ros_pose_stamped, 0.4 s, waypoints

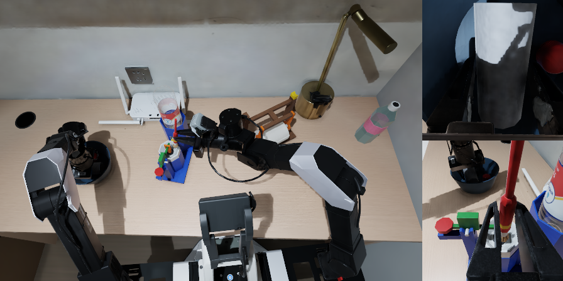R 359 99 229, 31 94 -15, 95 -32 0, 13. L 378 446 38, 10 25 -96, 99 -5 9, 41. Camera 1 15 851, 47 -1 -88, -12 -99 -5
right_pose: {position: {x: 0.3587, y: 0.0988, z: 0.2288}, orientation: {x: -0.616, y: -0.443, z: -0.528, w: 0.382}}
right_gripper: {position: 0.0126}
left_pose: {position: {x: 0.3776, y: 0.4464, z: 0.0376}, orientation: {x: -0.715, y: -0.686, z: -0.123, w: 0.056}}
left_gripper: {position: 0.0406}

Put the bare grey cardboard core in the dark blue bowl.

right_pose: {position: {x: 0.3586, y: 0.0988, z: 0.2287}, orientation: {x: -0.616, y: -0.443, z: -0.528, w: 0.382}}
right_gripper: {position: 0.0000}
left_pose: {position: {x: 0.3772, y: 0.4471, z: 0.0332}, orientation: {x: -0.714, y: -0.686, z: -0.125, w: 0.059}}
left_gripper: {position: 0.0562}
